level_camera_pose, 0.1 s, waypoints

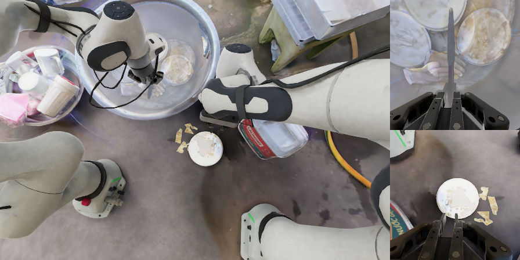R 81 781 153, -11 89 -45, -97 0 23, 24. L -181 759 335, 2 99 -11, 100 -3 -9, 15. Camera 851, 0 98 19, 100 0 0
R520695288489589455403500523024 L455690334502599489600497491015

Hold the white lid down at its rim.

R521695288489588454403500523024 L455692342499600496599500490000
